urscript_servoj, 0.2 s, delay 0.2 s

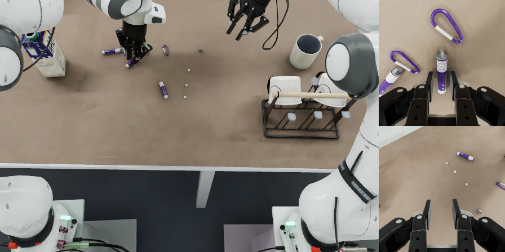R joints -5 34 17 -80 29 82 -130, 541 -161 147, -57 49 -65, 65 76 -1, 33. L joints 4 32 -39 -99 23 108 -5, 533 167 19, -22 17 -96, -59 -81 -1, 26. Camera -146 -27 998, 40 0 -91, 2 -100 1
servoj([-0.0909, 0.5977, 0.3015, -1.3956, 0.4986, 1.4339, -2.2675]) # right
rq_move(159) # right
servoj([0.0640, 0.5636, -0.6782, -1.7357, 0.4022, 1.8810, -0.0787]) # left
rq_move(180) # left

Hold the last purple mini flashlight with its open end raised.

rq_move(161) # right
servoj([0.1470, 0.4415, -0.7249, -1.8689, 0.3454, 1.9150, -0.0447]) # left
rq_move(178) # left
